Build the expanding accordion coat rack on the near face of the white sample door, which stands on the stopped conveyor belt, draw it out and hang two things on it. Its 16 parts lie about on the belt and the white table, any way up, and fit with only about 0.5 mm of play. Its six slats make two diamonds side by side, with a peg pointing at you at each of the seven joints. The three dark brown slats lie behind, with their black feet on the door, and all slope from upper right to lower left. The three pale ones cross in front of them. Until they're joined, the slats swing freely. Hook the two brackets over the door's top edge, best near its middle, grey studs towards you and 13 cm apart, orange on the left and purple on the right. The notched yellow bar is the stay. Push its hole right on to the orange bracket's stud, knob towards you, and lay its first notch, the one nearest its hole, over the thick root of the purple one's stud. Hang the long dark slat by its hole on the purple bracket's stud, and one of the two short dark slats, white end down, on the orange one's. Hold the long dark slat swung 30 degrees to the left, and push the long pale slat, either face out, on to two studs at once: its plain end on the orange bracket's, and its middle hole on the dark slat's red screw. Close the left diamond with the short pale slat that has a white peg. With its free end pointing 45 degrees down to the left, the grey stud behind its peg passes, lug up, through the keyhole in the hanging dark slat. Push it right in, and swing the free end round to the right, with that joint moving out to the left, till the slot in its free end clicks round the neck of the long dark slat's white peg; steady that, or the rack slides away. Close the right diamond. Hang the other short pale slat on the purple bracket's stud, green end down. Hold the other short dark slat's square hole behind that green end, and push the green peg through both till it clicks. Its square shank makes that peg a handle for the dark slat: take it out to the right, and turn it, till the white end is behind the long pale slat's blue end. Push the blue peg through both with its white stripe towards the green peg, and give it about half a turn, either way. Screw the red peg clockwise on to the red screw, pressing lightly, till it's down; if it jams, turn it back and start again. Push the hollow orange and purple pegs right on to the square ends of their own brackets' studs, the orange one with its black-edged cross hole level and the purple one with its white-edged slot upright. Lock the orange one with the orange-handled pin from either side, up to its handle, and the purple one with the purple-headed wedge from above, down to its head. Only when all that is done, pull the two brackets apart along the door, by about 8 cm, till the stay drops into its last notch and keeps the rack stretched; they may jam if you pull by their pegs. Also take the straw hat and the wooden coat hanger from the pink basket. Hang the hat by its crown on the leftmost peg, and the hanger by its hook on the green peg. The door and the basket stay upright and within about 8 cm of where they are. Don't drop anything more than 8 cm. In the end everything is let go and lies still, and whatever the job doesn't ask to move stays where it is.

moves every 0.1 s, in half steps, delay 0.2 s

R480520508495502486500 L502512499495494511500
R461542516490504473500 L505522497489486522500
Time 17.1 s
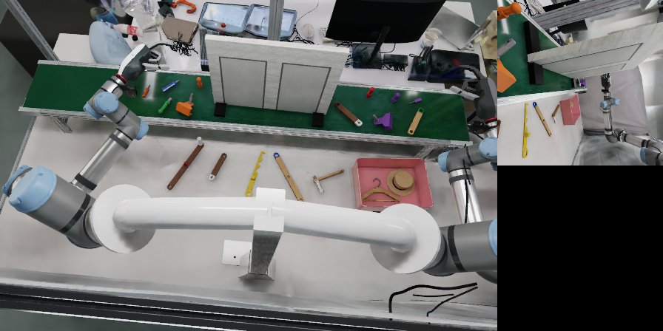C566 R706786471416466543546499589096 L419789495594467498503504600097

R423584521478506446500 L508544485478474542500
R403608518471506430500 L505554477471468553500
R392628495465500412500 L505570468465462564500
R397632476462496409500 L507574471462460565500
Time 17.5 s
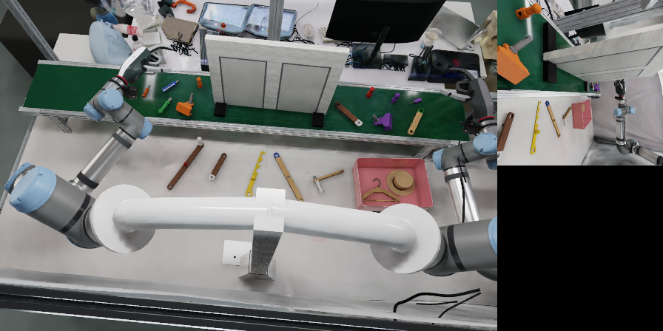C566 R696799474413496548549496587096 L419797493598489515487515598097

R409626440459488404500 L511576470461458571500
R417618417459484404500 L513578472460456575500
R437598385459476404500 L512584468457454580500
R447584368456472408500 L510588465456452582500
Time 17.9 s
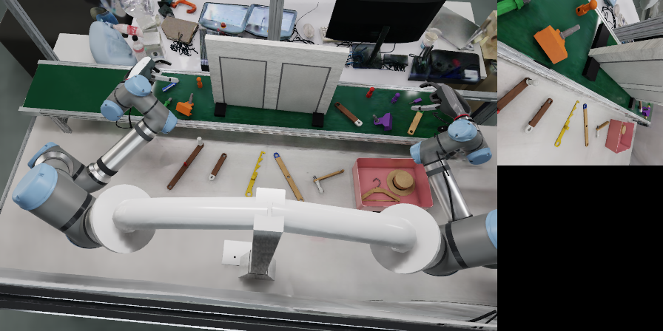C566 R679822465426556537540492591096 L420811488586537536453525585097

R468552384463474428500 L511588463454452582500
R477534406472476446500 L512590466455450580500
R491512453487486474500 L511568472464460566500
R492504480494494488500 L512546476474472549500
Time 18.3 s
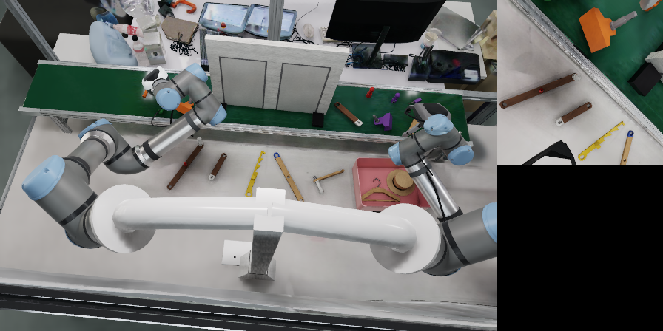C566 R673834444459591511523499597096 L420828482541582539420512559097

L507518487488488524500
L505506495496494509500
L504498501
hold
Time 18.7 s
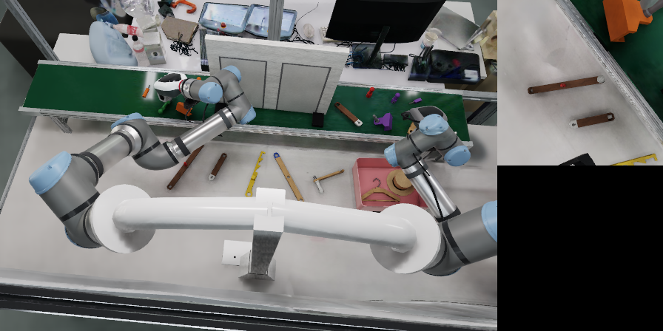C566 R672835441463593507520500598096 L422834479518593533412500547097

hold
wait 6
R493502513 L506504485
R487504528 L513510470500502502500
R473508555 L522524450
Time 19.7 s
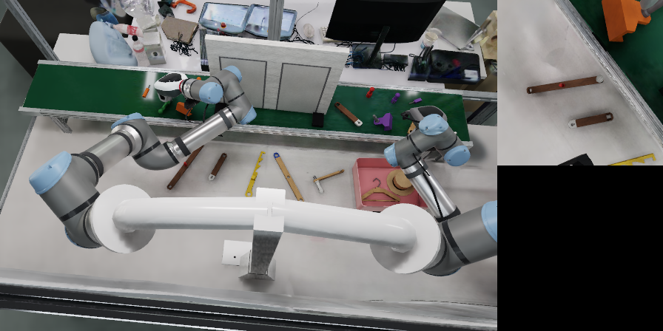C566 R672834442463593507520500598096 L422834478518593533412500547097

R465512572 L524534442
R458518574 L518546457
R464522566 L509552479
R476536540 L500548498
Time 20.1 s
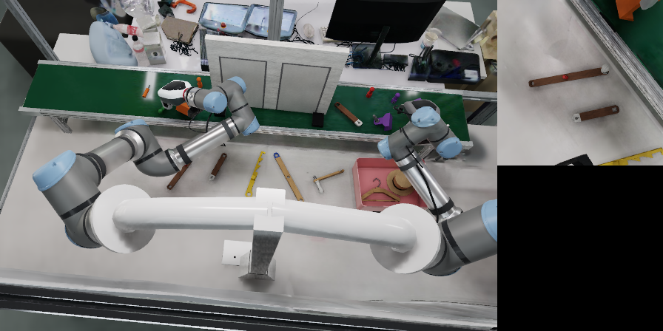C566 R666836453463593507520500598096 L427839469518593533412500548097

R487546522 L498538501
R495546503 L498520501
R500538500 L498510501
R502520499
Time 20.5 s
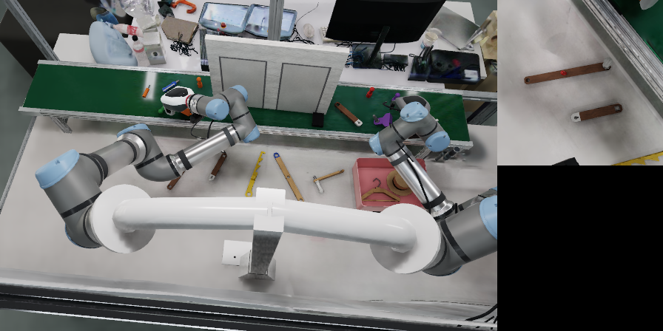C566 R662843459463593507520500598096 L427845469517593533412499548097

R504510499
R504502499
R504502499
hold
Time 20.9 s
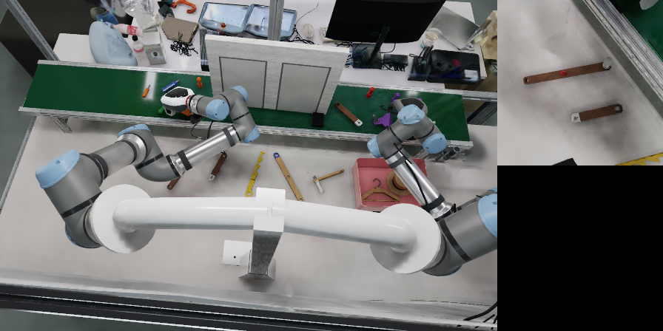C566 R662846459463593507520500598096 L427846469517593533412499548097

hold
R502500499500500500460 L498500500498502500460
R500500498502500500460 L500500500498502500460
R500500500502500500460 L500500500500500500460
R498500500500500500460 L500498500500498498460
R498500500500500500460 L500498500500500500460
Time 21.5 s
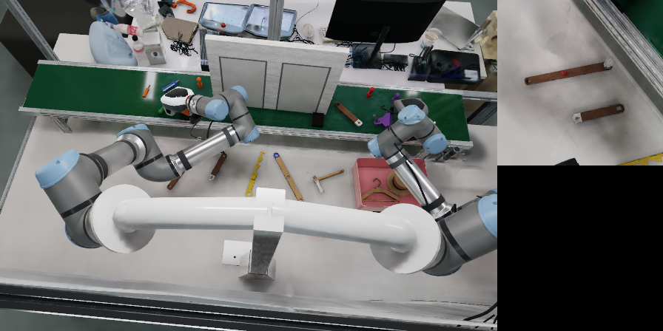C566 R663845458463593508520499598069 L427846469518593532413500549069

R498500500500500500460 L500498498500502500460
L500500502
hold
hold
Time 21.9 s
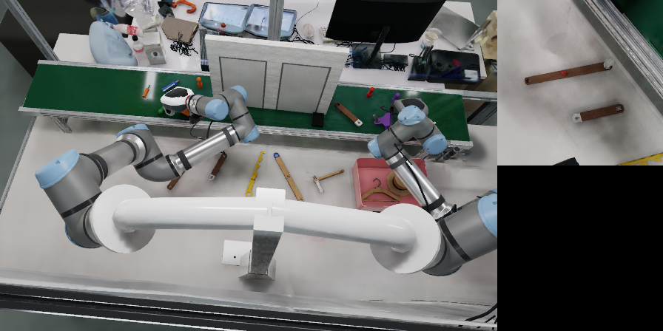C566 R663845458463593508520500598069 L427846469518593533413500549069

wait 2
R500488500 L502486500
R500474500 L500472500
R498446500 L503444497
R494430501500498498490 L503426497498502500490
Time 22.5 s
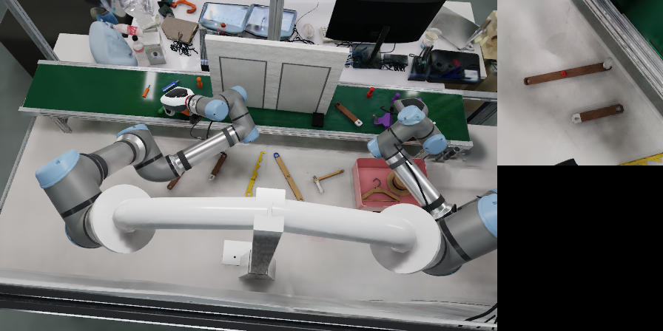C566 R662844458463593508520500598069 L427844469518593532413500549069

R466418488506486493490 L526408475490516506490
R440418478509478488490 L546402460485530511490
R418404462518466484490 L567386450484552517490
R413396457523462481490 L574378456487564520490
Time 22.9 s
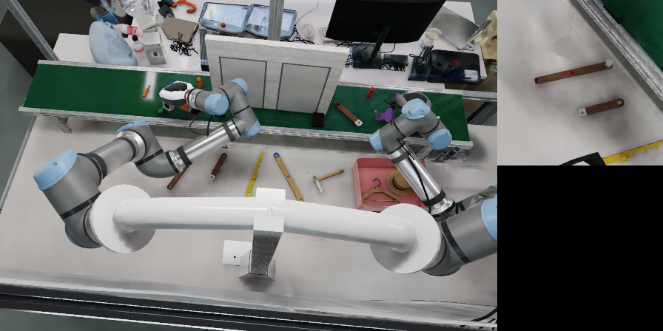C566 R657831456466594508513496599069 L431830465517595526417500556069

R410382463527456482490 L570370471496580526490
R412382471527454482490 L566372483504586528490
R408382482524448483490 L560374498511592531490
R401380491523444483490 L556378505515592532490
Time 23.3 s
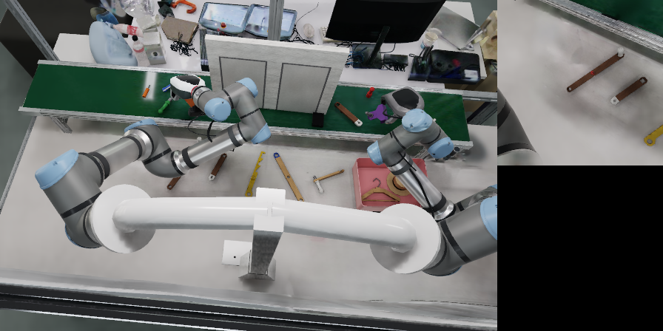C566 R641812450474595514487482597069 L443808459513598515451493587069

R398382497519442480490 L557372509521590534490
R396382496520440478490 L559364510523588532490
R397382492519438474490 L564356507522580528490
R400382489519438472490 L567356503521576525490
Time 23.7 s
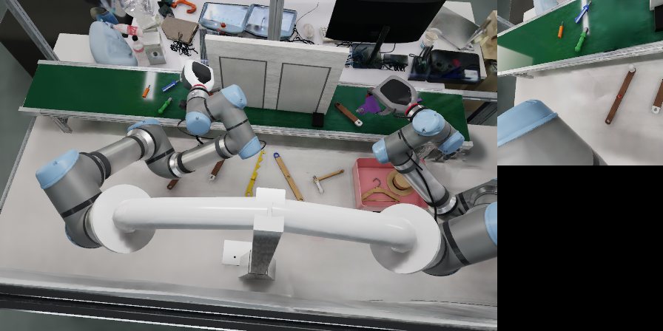C566 R623791448479596518451474583069 L454785460503598522508478597069

R404380496522442468490 L578358493517572524490
R407380503524444467490 L583362489515572524490
R410380524529448464490 L594370483513570526490
R413382539531450462490 L601378481511572525490
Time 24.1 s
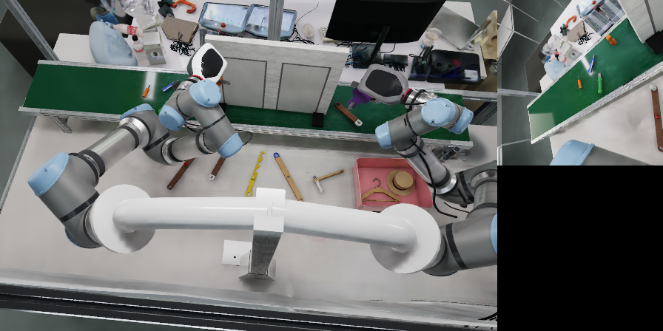C566 R605770448490596524420478555069 L468761459500595531555474579069

R414390560533452463490 L619396493510572527490
R414394568533452463490 L626410507510574527490
R431422560526460469490 L631438539514574530490
R448442545520468476490 L628454561515576530490
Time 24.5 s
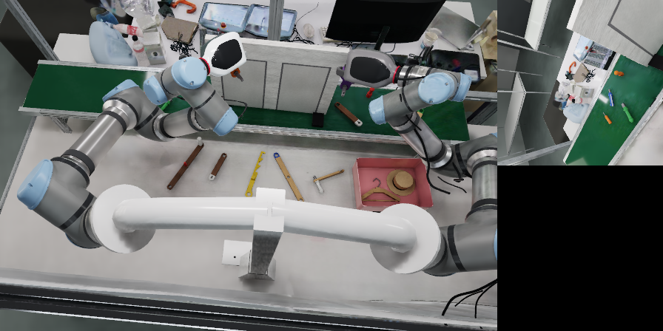C566 R589750457502591541403491524069 L489742458501593537588481545069

R476474523511484488490 L607476587520570527490
R491486510505494495490 L588486597523566526490
R500496500 L549494579519542517490
L524496557510524511490
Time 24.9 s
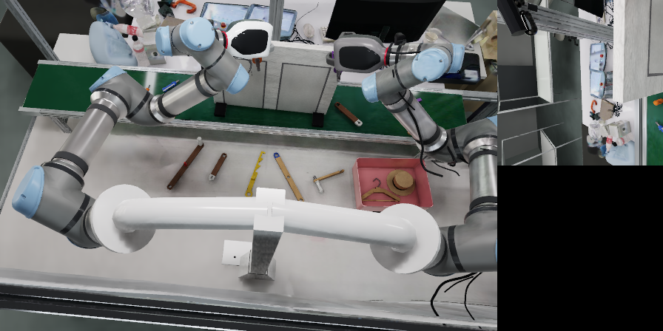C566 R583743463505586550400500510069 L510736471504589546600496500069

L505494524503506503490
L499496512
L498496501
L498496501
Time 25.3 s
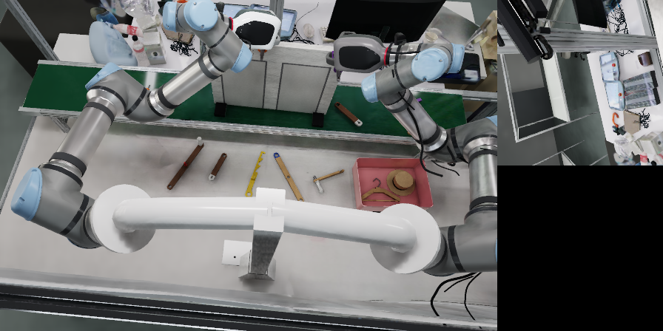C566 R583743463505587550401500510069 L513736478505587549599501489069

L498496501
L498496501
L498496501
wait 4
L501502502500502498490
L503506507
L502514511501504496490
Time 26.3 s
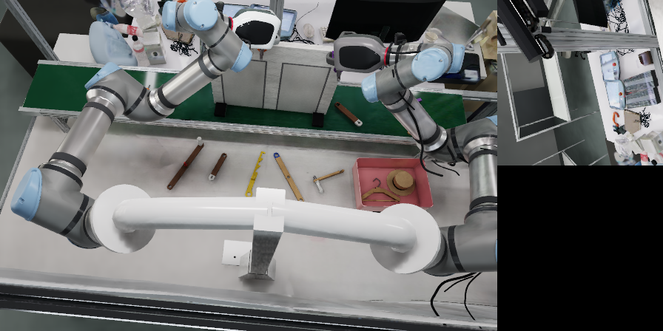C566 R583743463505587550401500510069 L513735478505587550599501489069

L499520514501506496490
L498526510
L501528504
L500530500
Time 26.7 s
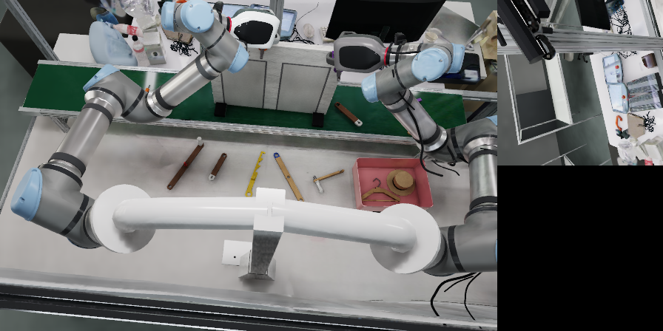C566 R583743463505587550401500510069 L513737480509586551599498486069

L500532500
L500534500
L500534500
L500528498
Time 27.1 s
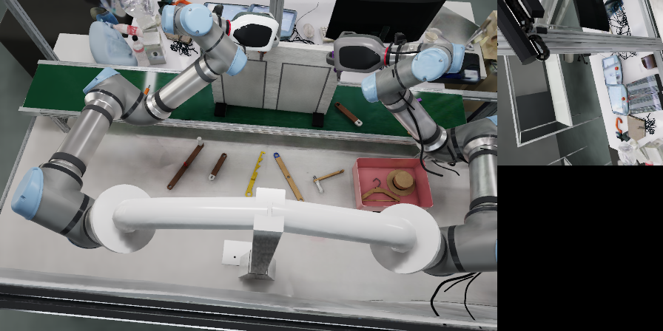C566 R583743463505587550401500510069 L513741480509586551599498486069

L500528498
L499524498
L499522498
L499520498
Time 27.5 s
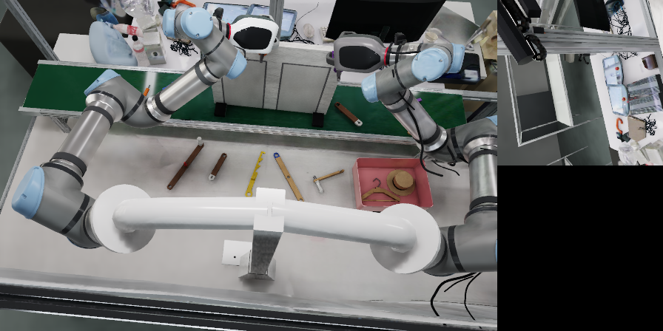C566 R583743463505587550401500510069 L513743481509585552599498486069

L499518498
L499518498
L499518498
L499516498
L499516498
L499516498
L499516498
L499516498
L499516498
L499516498
L499516498
L499514498500500502490
L499512498502500500490
L499508496508500500490
L499506496511500498490
L501506496510500500490
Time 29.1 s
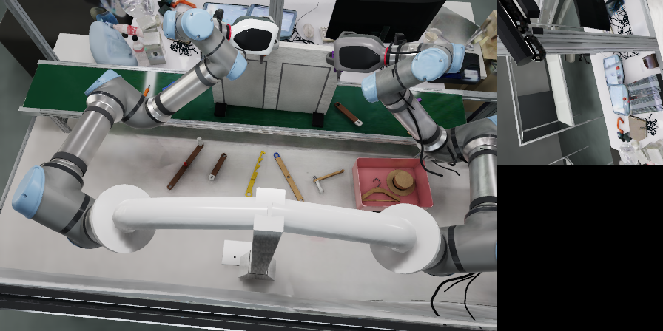C566 R583743463505587550401500510069 L513743480509584553599498486069

L500508498506500499490
L500514498
L500516498
L500518500
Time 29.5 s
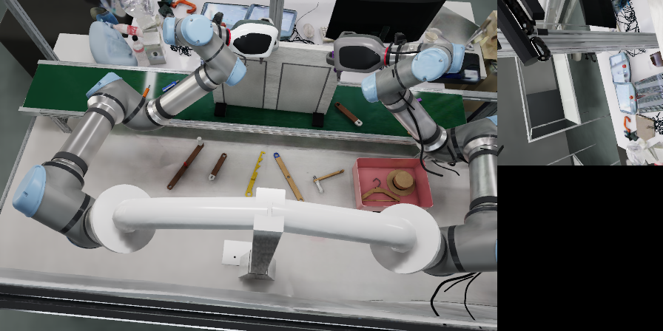C566 R583743463505587550401500510069 L513743480510581558599498486069

L500514500
L500510500
L500510498
L500508498
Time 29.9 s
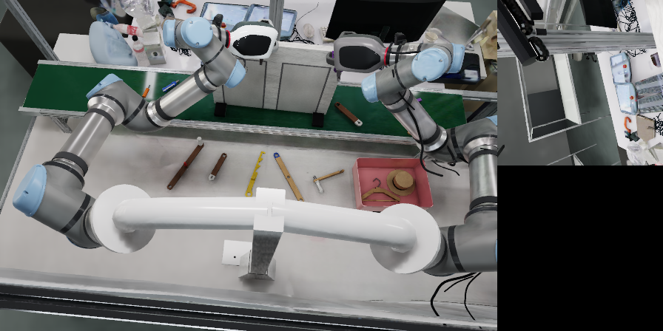C566 R583743463505587550401500510069 L513745480510581558599498486069

L502506500
hold
hold
hold
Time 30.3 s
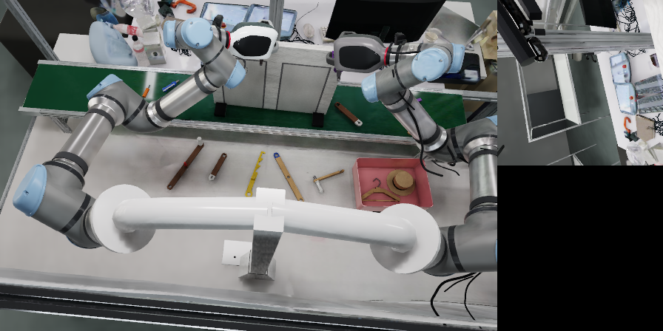C566 R583743463505587550401500510069 L513746480510581558599498486069

hold
L500500498500500500533
L500500498500500500533
L500500500500500500529
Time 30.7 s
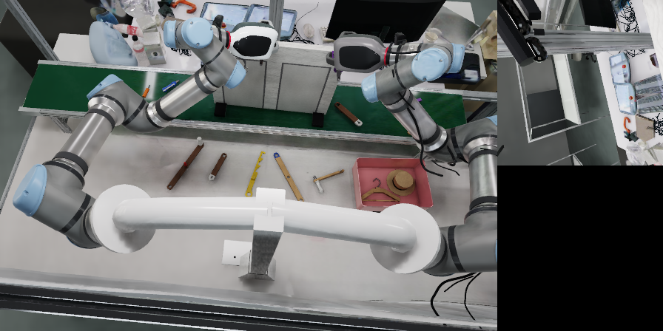C566 R583743463505587550401500510069 L513746480510581558599498486069

L500502500500500500509
L500502498500502500507
L499502498500500500506
L499502498500500500506
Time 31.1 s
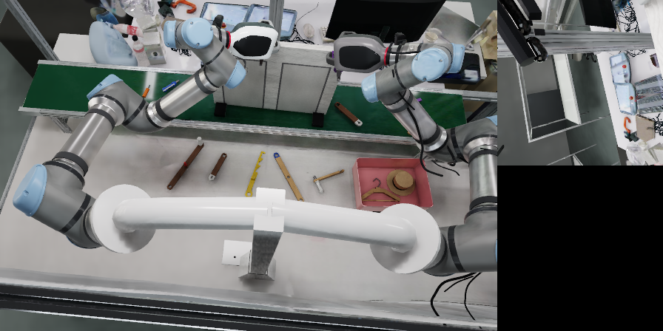C566 R583743463505587550401500510069 L513745480510581558599498486087

L498502500500500502505
L500502500500500502505
L500502500500500502505
L498502500498500500505
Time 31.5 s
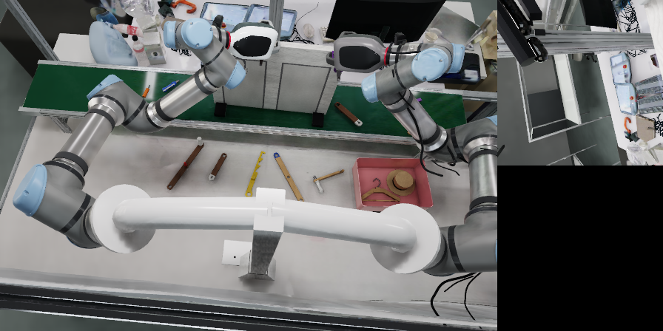C566 R583743463505587550401500510069 L513745480510581558599499486088

hold
hold
hold
hold
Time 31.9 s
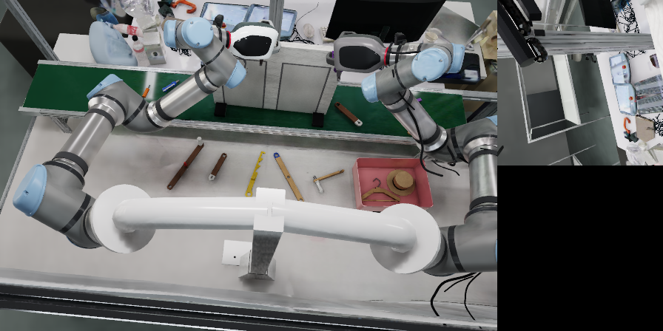C566 R583743463505587550401500510069 L514745480510581558599498486088

L497498497
L496492493
L494474480
L493454468
L496446466
L494452472
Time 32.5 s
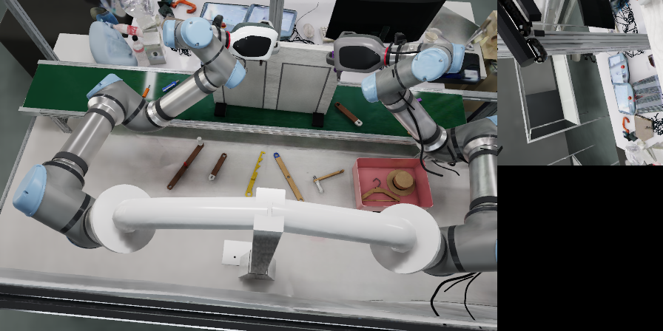C566 R583743463505587550401500510069 L513743477509582557599499486089

L497470485
L497482493
L500492500
L500494500
